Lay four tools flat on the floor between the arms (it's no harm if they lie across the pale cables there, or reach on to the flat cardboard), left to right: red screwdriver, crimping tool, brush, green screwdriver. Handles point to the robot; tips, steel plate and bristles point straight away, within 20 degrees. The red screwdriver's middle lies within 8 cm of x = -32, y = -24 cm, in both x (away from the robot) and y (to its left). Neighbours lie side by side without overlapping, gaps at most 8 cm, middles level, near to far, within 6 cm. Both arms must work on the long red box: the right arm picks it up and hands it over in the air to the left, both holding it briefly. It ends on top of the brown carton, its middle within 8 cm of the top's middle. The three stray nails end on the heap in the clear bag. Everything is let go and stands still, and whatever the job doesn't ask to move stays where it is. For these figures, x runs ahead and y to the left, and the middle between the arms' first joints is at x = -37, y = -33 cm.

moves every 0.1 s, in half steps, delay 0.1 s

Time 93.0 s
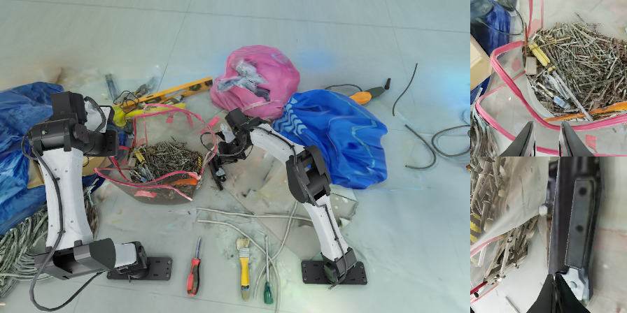C558 R481724380442581487576559527002 L409664358503586550600498497019

R487522483504498508500
R492530468501496510500
R492522466503496512500
R490504467505494516500
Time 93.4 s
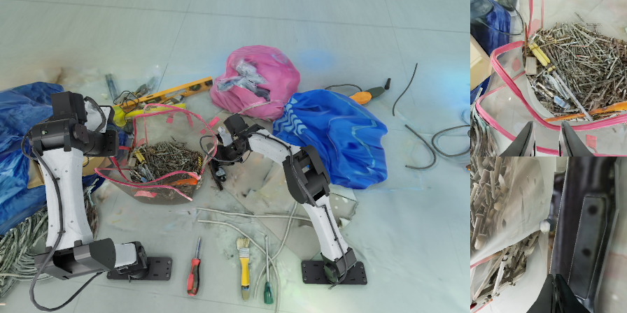C558 R477730380437577490572562531002 L409664358503586550600498497019

R481500473505496512500
R473516473502498506500
R473526473
R475534477
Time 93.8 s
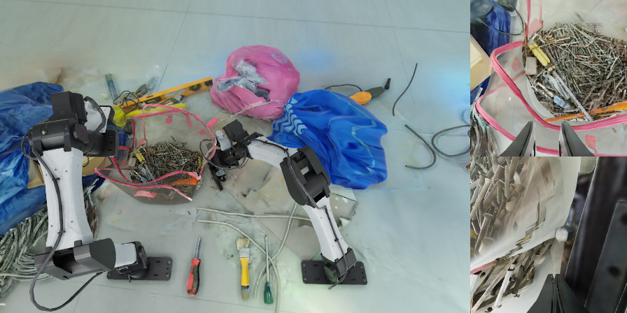C558 R472731379431572493566566535002 L409664358503586550600498497019

R487532481496500496500
R491524482
R505520486498496496505
R517520491498496496505
